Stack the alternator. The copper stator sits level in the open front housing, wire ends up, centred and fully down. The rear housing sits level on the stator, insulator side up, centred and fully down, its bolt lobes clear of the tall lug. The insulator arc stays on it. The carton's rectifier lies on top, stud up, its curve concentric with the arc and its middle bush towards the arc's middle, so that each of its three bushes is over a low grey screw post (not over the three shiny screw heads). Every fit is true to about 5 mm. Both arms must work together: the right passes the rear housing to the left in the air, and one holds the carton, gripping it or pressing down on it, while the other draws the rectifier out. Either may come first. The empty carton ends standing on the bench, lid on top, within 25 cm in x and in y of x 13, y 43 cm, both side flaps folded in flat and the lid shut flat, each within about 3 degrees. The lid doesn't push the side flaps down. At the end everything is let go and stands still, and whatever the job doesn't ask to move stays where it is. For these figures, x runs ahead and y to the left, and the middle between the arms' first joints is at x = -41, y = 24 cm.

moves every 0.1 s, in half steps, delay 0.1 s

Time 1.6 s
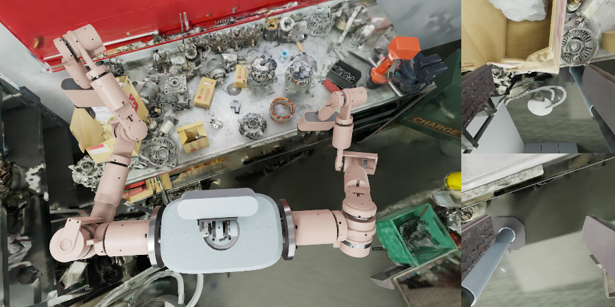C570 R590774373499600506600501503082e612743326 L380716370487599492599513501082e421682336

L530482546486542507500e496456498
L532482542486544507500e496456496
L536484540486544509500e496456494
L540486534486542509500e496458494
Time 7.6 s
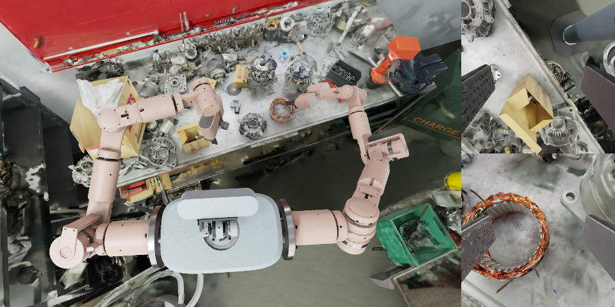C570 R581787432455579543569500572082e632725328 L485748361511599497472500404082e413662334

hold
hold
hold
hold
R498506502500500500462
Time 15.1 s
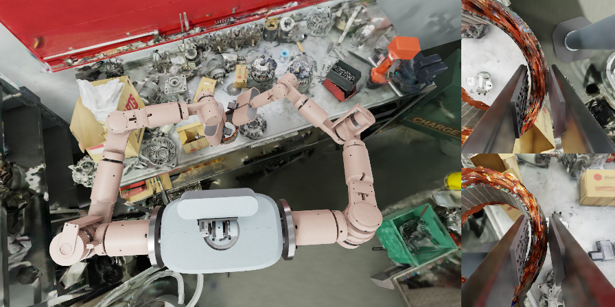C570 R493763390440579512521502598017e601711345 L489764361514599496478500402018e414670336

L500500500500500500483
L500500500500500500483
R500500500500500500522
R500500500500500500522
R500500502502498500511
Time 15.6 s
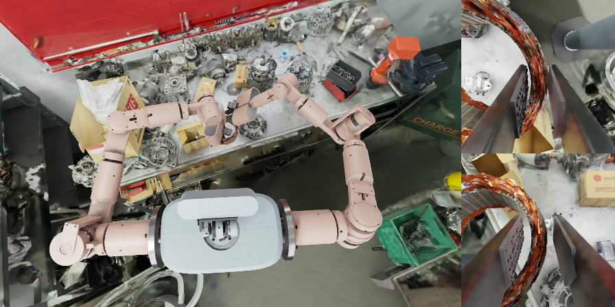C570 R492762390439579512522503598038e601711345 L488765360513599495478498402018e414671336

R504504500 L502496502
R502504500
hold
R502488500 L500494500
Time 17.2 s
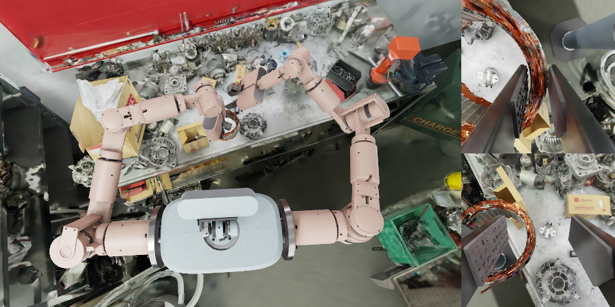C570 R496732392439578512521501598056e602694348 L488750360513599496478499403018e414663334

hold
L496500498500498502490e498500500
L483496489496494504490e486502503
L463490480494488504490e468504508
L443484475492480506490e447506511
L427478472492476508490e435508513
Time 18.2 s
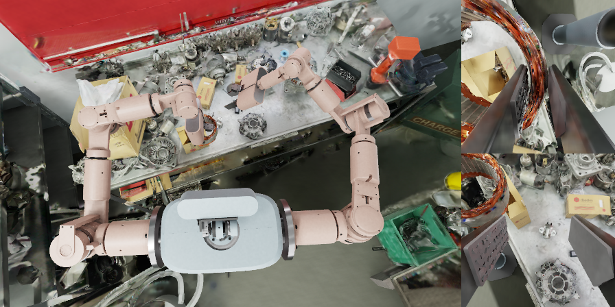C570 R496732392439578512521501598056e602694348 L463742351505600491510491401018e393666337

L390464494508464506490e408522497
L392466501510462506490e412524492
L398470505512464507490e422522490
L408474507514468505490e431520487
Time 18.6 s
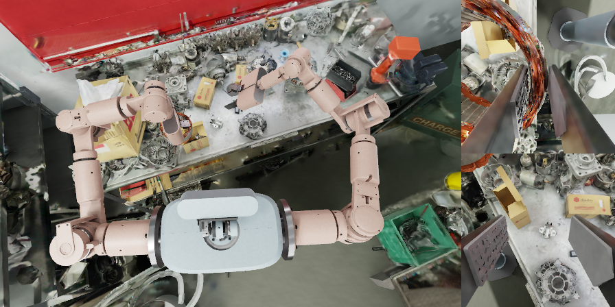C570 R496732392439578512521501598056e602694348 L441735351501600499538498407018e377670336

L421478508514472503490e443518487
L442482505512478503490e456514490
L466490502506488500490e476510493
L486496501e488504497
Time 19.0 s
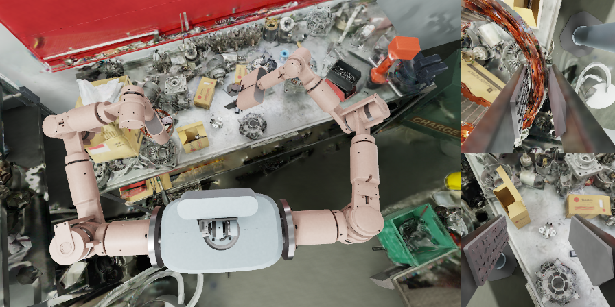C570 R496732392439578512521501598056e602694348 L429731352499600506552506415018e368673334

L496500502
hold
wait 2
L498514506502494500490e500512502
L495552518502480500490e496544504
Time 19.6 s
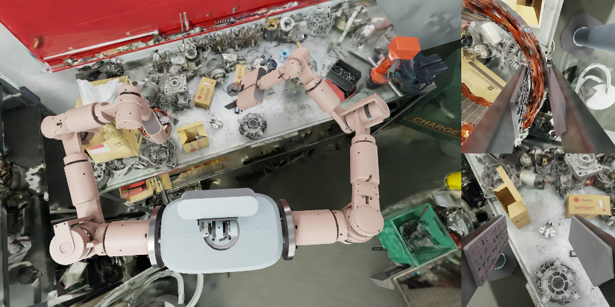C570 R496732392439578512521501598056e602694348 L429732353499600507553506416018e366677334

L493602528502462498490e492584504
L491644528502450496490e488620499
L487666517502446496490e487638489
L488670501502446496490e487640477
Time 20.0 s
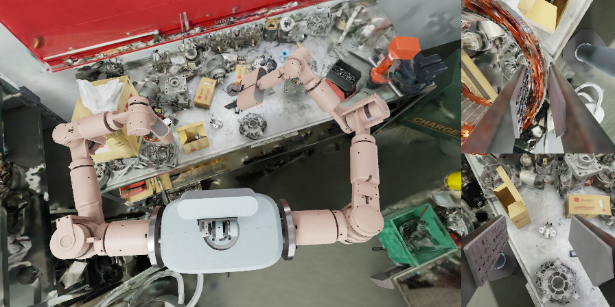C570 R496732392439578512521501598056e602694348 L427757359498600510579507439018e365695333

L493656486502452496490e488628467
L495624478502464496490e490602465
L497578482500480496490e491564476
L499532490498494498490e497528488
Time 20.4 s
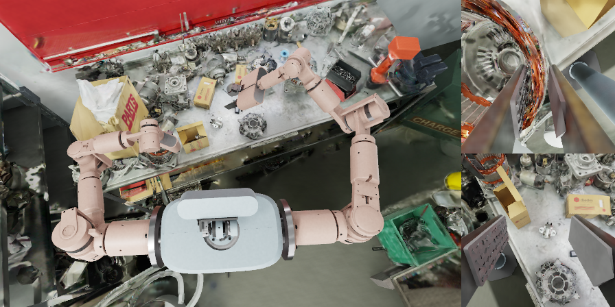C570 R496732392439578512521501598056e602694348 L426782356498599511593506464018e363714328

L500506498
hold
hold
hold
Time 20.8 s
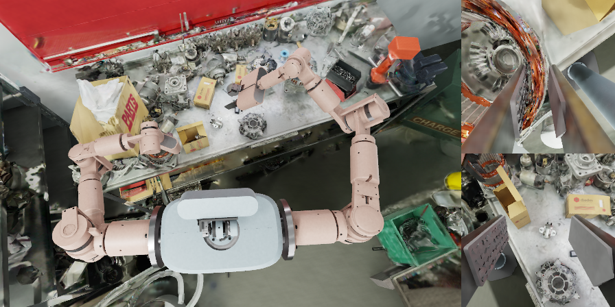C570 R496732392439578512521501598056e602694348 L426783356499599511593505464018e362717327

L496504500
L494508502
L490514501
L486516501
L488520501e497528486
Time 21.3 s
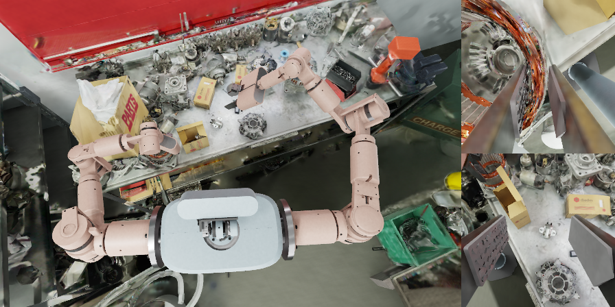C570 R496732392439578512521501598056e602694348 L424785356499599511593505464018e361719326

L494522502e503532486
L500524498
L500524498
L500522500
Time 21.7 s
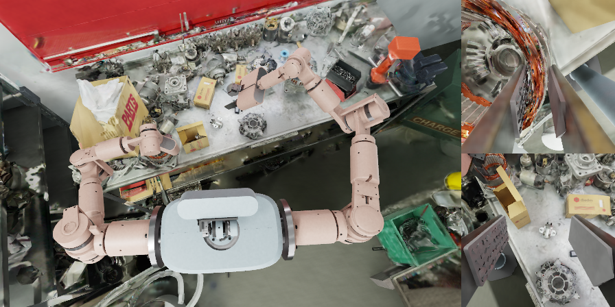C570 R496732392439578512521501598056e602694348 L423790356499599511593505464018e361723324

L500522500
L500520500
L498520498e507526488
L498520498e507530486
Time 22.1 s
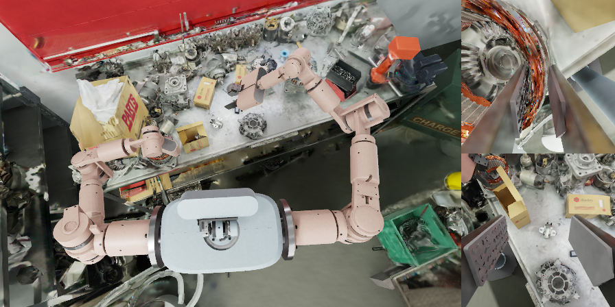C570 R496732392439578512521501598056e602694348 L423794357498599511593505464018e361725323

L500522498
L502520498
L500518500
L500516500
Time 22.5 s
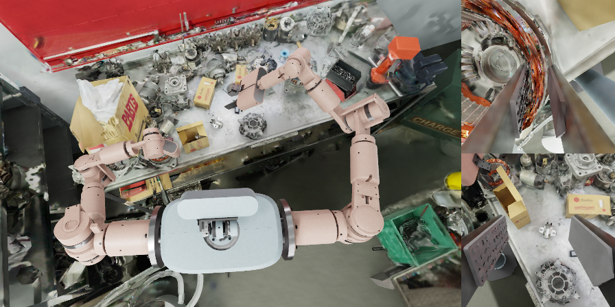C570 R496732392439578512521501598056e602694348 L423797356499599511593505464018e362729321

L500514500
L500508498e506516492
Le506514494
L500502498500500500517
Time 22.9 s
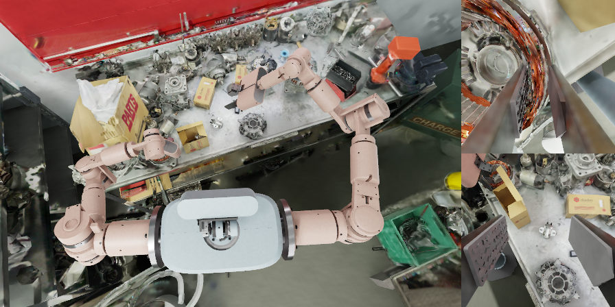C570 R496732392439578512521501598056e602694348 L423798357499599511593505464018e362731320

L500502500500500500517
L500502498500500500510
hold
hold
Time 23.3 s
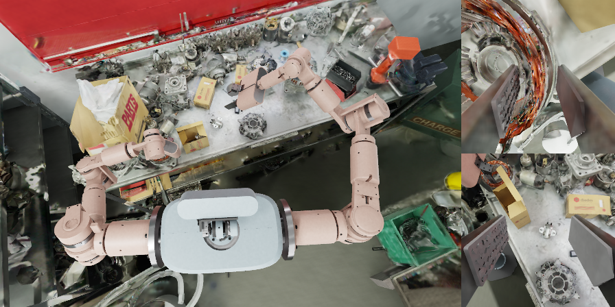C570 R496732392439578512521501598056e602694348 L423799357499599511593505464034e362731320

hold
L500486500
L500470500
L504448498498496500500
L506432496498494500500
L516416493494484498500
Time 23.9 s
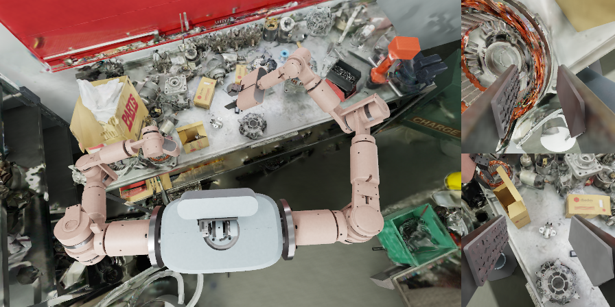C570 R496732392439578512521501598056e602694348 L423790356498599510594505466034e364727323

L525406489488476497500e542468534
L542414496486472495529e558468539
L556428503486470495529
L564442509486470495510
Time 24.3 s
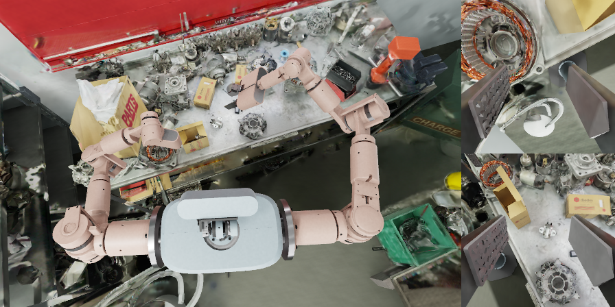C570 R496732392439578512521501598056e602694348 L430773355499600500599501487062e374720330

L567450513486470495500
L569454515484468495500
L569456515484468495500
L571456516486470495500
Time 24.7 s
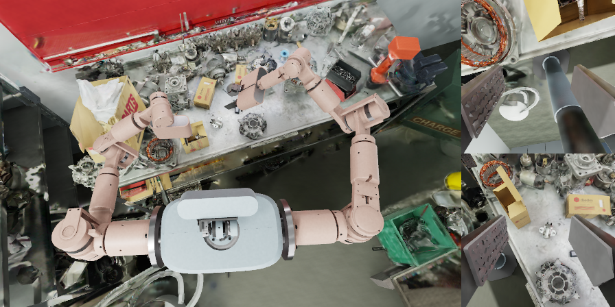C570 R496732392439578512521501598056e602694348 L444764358504599489599497512062e387712335

L571456516486470495500
L569456515486468495500
L569456515484468495500
L571458518484468495500
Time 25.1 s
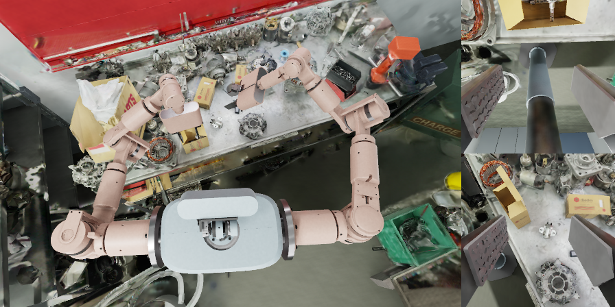C570 R496732392439578512521501598056e602694348 L457755361510597480594497535062e399702338

L571458516486468497500
L569456515486468497500e560432499
L571456516484468495500e562428493
L542472510492482498500
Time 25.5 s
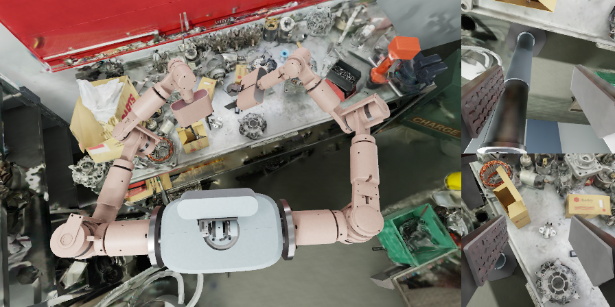C570 R496732392439578512521501598056e602694348 L471747365519594472582500557062e410693338

L514490503
hold
hold
hold
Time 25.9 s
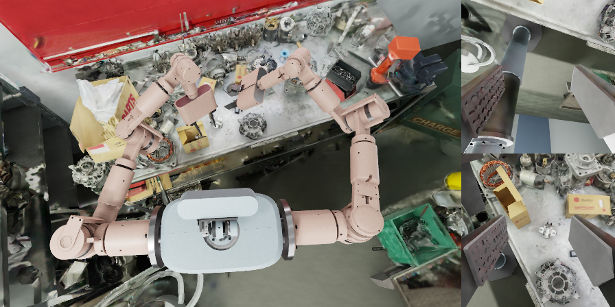C570 R496732392439578512521501598056e600695348 L473745365520594473581500559062e414688338

hold
R500526496496502494500e490504501
R505592484489510475500e468512502
R516668469486518455500e440522503
R534710458491522437500e418532502
R556710459500524430500e404534497
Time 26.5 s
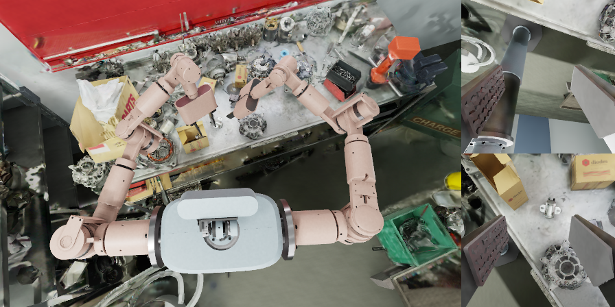C570 R501762389466593512535501594056e591698348 L473745365520594473581500559062e414688338

R566678469511524430500e400532491
R567632485523520439500e409528487
R552582499524512455500e429522486
R528540501517506473500e454512490
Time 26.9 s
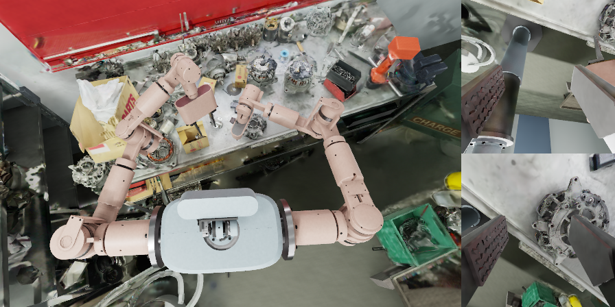C570 R515791385510596526544473585056e576703347 L473745365520594473581500559062e414688338

R508514500508502490500e480504495
hold
hold
hold
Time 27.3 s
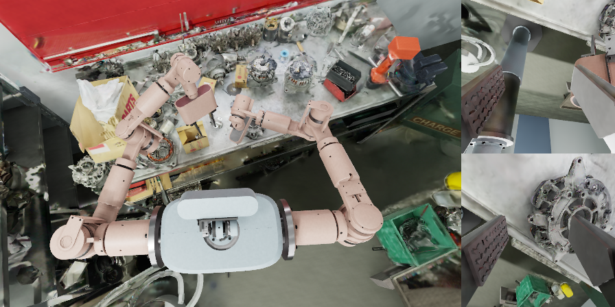C570 R516794385514595529544468584056e571705346 L473745365520594473581500559062e414688338

hold
R502504502
R504510504
R506516506
R508520508
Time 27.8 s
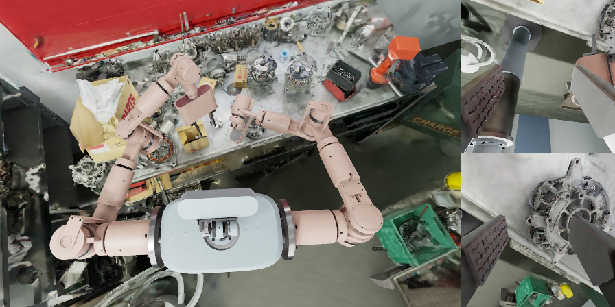C570 R516795386514595529544468584056e572705346 L473745365520594473581500559062e414688338

R508522506
R508522506500502498500
R506524506
R504524506
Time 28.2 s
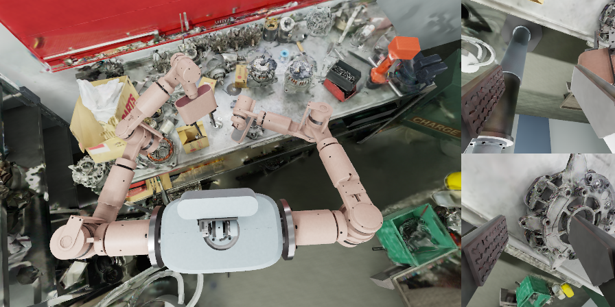C570 R519799388516594529545467583056e572707345 L473745365520594473581500559062e414688338

R502522506
R504522506
R502520504
R502518504
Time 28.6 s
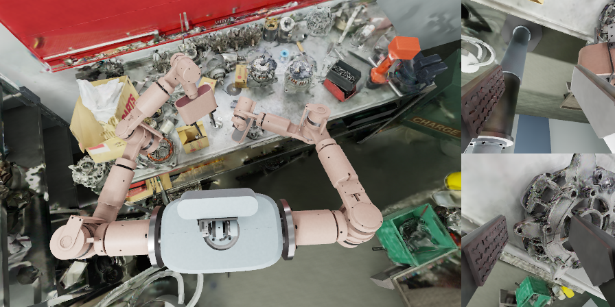C570 R519804389516594529545467583056e571710345 L473745365520594473581500559062e414688338

R502510502500500500460e504514496
R500502500500500502460e504512498
R500500500500500502464
R502500500500500500464
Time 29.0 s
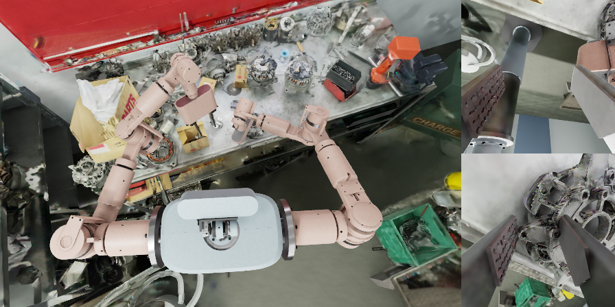C570 R519805389515594529545467583037e572712344 L473745365520594473581500559062e414688338

R500500500500500500464
R500488500
R500474500
R496452494
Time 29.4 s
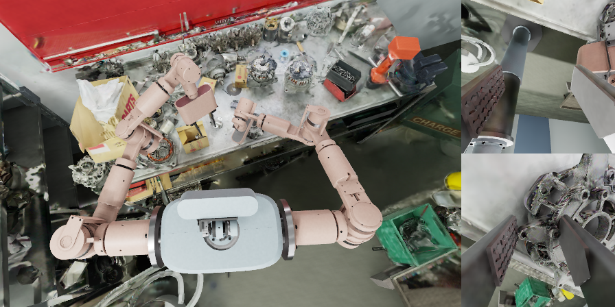C570 R519804388515595528545468583037e572710345 L473745365520594473581500559062e414688338

R493436488
R483420471
R476410459
R472404453
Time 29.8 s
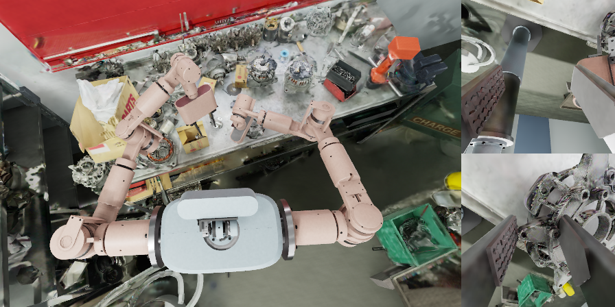C570 R517789382515595528545468583037e572703346 L473745365520594473581500559062e414688338

R472402451
R471402448
R471402448
R471402448
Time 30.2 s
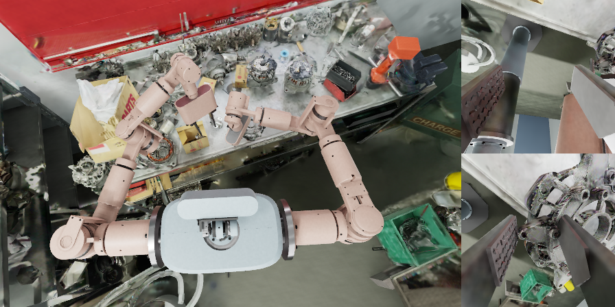C570 R511769371515595528545468583037e568694347 L473745365520594473581500559062e414688338

R471402446
R482442469
R492480492
hold
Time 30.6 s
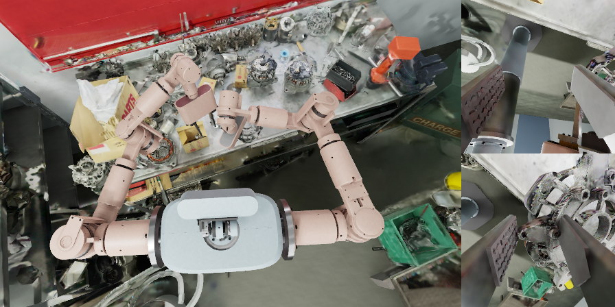C570 R506757364514595529544468584037e564687346 L473745365520594473581500559062e414688338

hold
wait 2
R500500502500490500490
R498500502500482500490
R498498502500472500490
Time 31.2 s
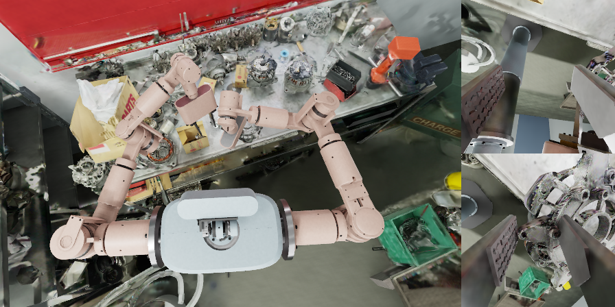C570 R507757364513595529539468586037e565686346 L473745365520594473581500559062e414688338

R496498502500466500490
R498498502500464500490
R498498502500462502490
R498498502500464502490
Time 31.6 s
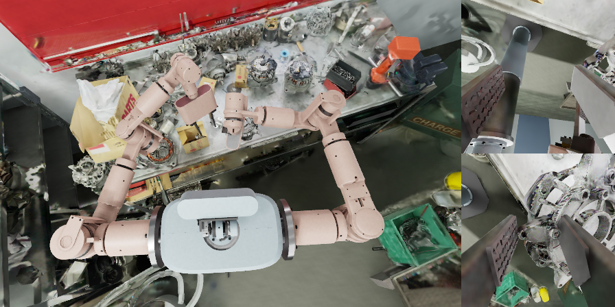C570 R506756364505595532514468594037e570686348 L473745365520594473581500558062e414688338

R498498502500464500490
R498498502500464500490
R498498504500464502490
R498498504500464502490
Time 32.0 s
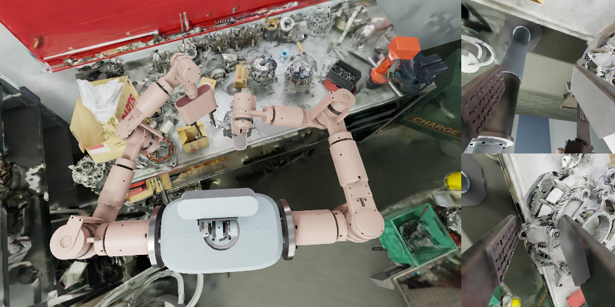C570 R505756365496595532487468594037e577685349 L473745365520594473581500558062e414688338

R498498502500464502490
R498496502500464502490
R498496502500464502490
R496498502500464502490
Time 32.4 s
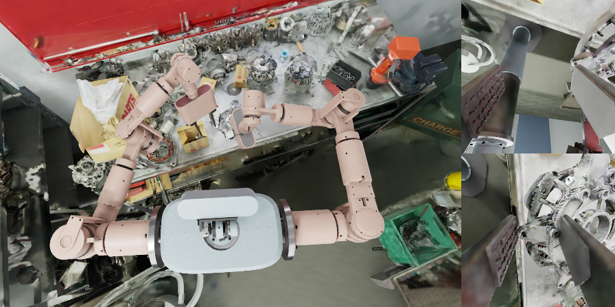C570 R505756365486595529462468587037e585686349 L473745365520594473581500558062e414688338

R496498502500464502490
R498498500498464502490
R498498500498464502490
R496498502500464502490
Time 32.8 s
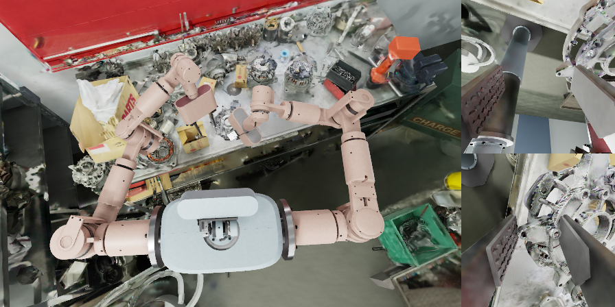C570 R504755365478595524439468572037e591687349 L473745365520594473581500558062e414688338

R496498502500464502490
R496498500500466500490
R496498502500466500490
R496498500498464502490
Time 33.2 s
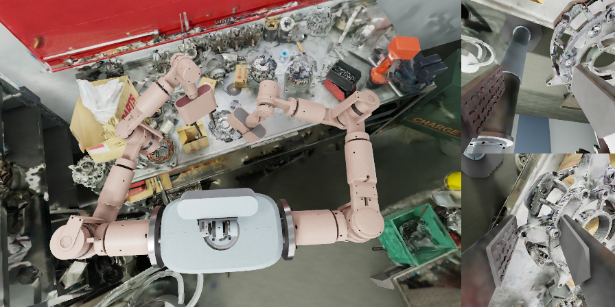C570 R503755365473595518421468552037e595688349 L473745365520594473581500558062e414688338

R496498500498464502490
R496498502498464502490
R496496502498464502490
R496496500498466502490
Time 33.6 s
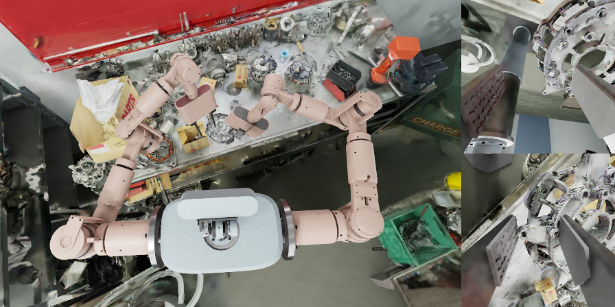C570 R503755365468595508410467528037e596690349 L473745365520594473581500558062e414688338

R494498500500466502490
R494498500500464502490
R496498498498464502490
R496498498498464502490
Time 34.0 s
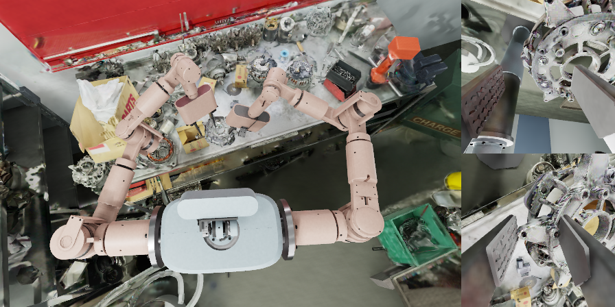C570 R503754366467594500406467503037e596691349 L473745365520594473581500558062e414688338

R494498500498464500490
R494496500498482500490
R496498498
hold
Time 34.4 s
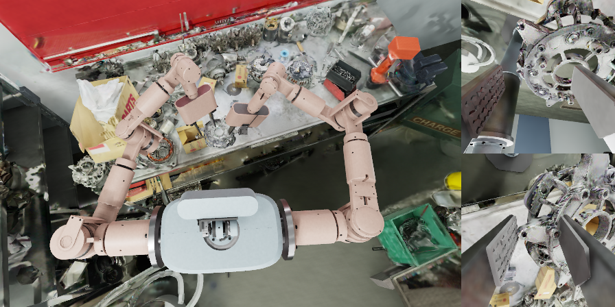C570 R502754366467594494406467489037e594691349 L473745365520594473581500558062e414688338

hold
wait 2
L504504496
L508506492498498500500
L513512489496498498500
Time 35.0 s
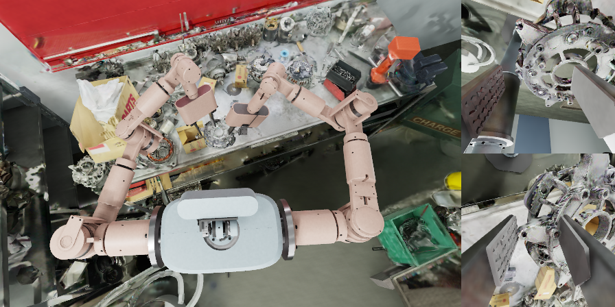C570 R502754366467594494406467489037e594691349 L474746365520594472581500559062e414689338

L517516487
L515522487
L511526489498500500500e494504502
L506528490e490502501
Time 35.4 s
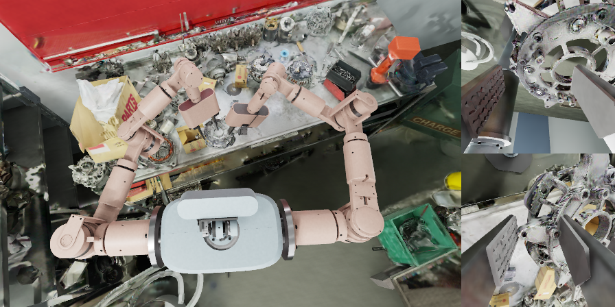C570 R502754366467594494406467489037e594691349 L477750362521593470581501559062e414692338

L502526492
L504522494
L504522494
L502512496500500500460
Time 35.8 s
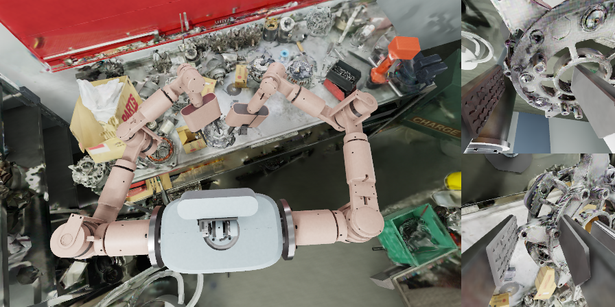C570 R502754366467594494406467489037e594691349 L478755360521593470581501559062e413693338

L500504498500500500460
L500500500500502500460
L500500500500502500460
L500500500500502498460
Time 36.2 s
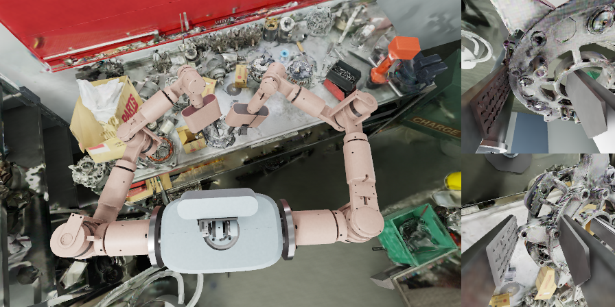C570 R502754366467594494406467490037e594691349 L478755361521593470580502560051e413694338

R500500500500498500520
R500500500500498500520
R500498500500500500514
hold
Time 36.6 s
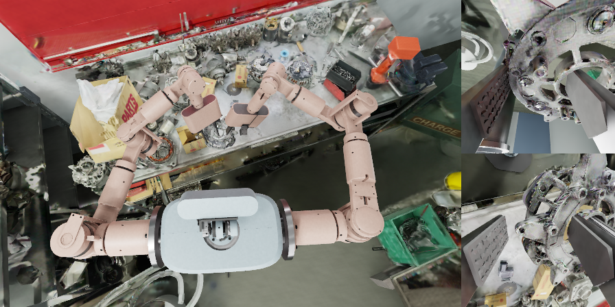C570 R502754366467594494407466487056e593691349 L478756360521593470581501559051e413694338

hold
hold
R506464500 L500480500
R512428501 L500460500
R514400505502500500525 L500446502e502448502
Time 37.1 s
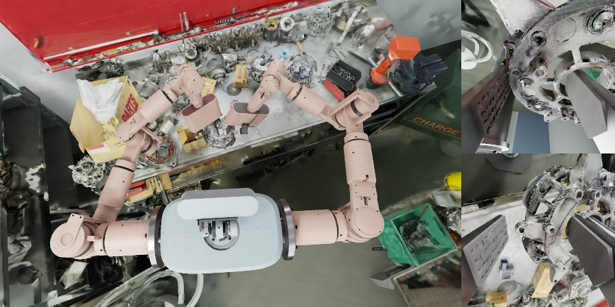C570 R502747365467594493407466487056e593687349 L478752360521593470580501560051e413691338

R518392505502500500525 L502442502e504444500
R510432504500500502509 L500464504
R504478502 L498488504
hold
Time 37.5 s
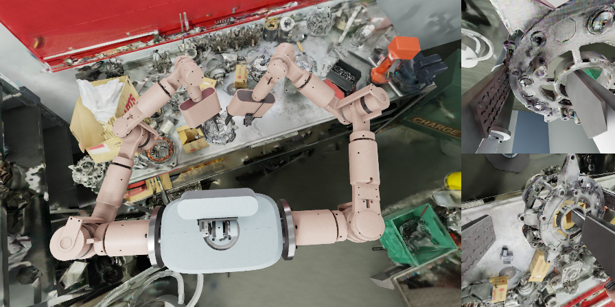C570 R504732366466594494407465487081e594679349 L478745361521593470580501560051e413685338

hold
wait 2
L498500500502502500490e500500500
L488502501504508500490e494500502
L476504507504516500490e490498501
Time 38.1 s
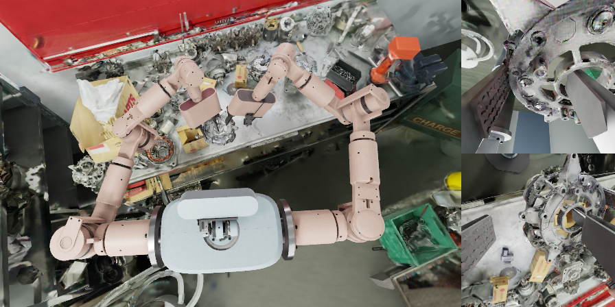C570 R504732366466594494407465488081e594679349 L477745361520593471582500557051e412685338

L461508510506522502490e484498503
L449508511510528502490e474500505
L439510513510534501490e464502506
L431510513510540501490e460502506
